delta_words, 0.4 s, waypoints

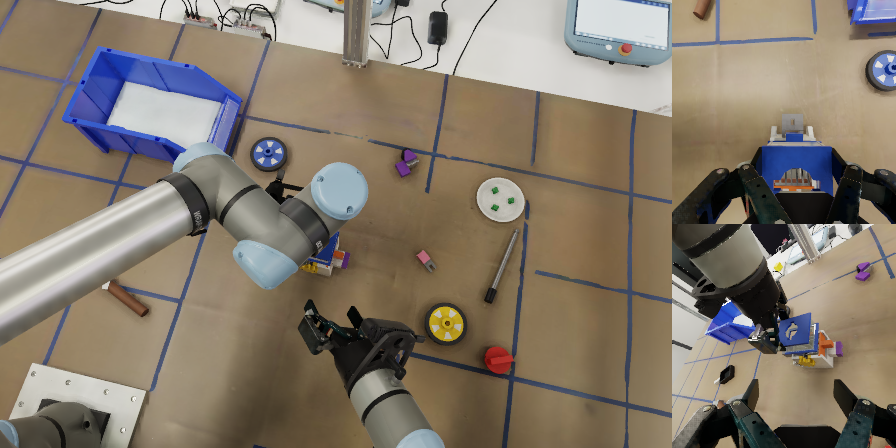R -10 758 96, -37 59 72, 82 57 -4, 86. L -70 831 244, -25 96 8, 26 -1 97, 75. Camera 972, 0 95 31, 100 0 0

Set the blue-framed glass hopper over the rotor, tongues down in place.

R right 0 tipaway 0 open 1 L left 1 down 6 near 1 tipaway 0 close 26
